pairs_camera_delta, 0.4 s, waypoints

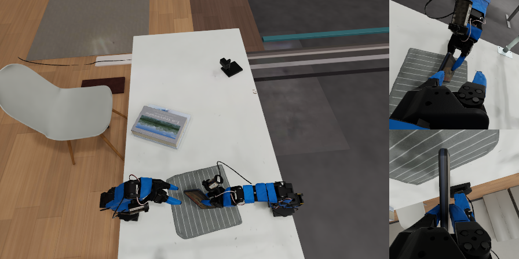R 34 278 830, -77 32 55, -16 74 -66, 9. L -62 216 738, 85 18 50, 28 64 -71, 47. Camera 997, -2 -48 -88

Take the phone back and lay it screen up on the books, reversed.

R: position x=+5 y=+14 z=-28 rotation rx=+4.0 ry=-1.6 rz=-7.0 grip=-9 | L: position x=+6 y=+16 z=+7 rotation rx=+3.7 ry=-0.1 rz=+6.0 grip=+1
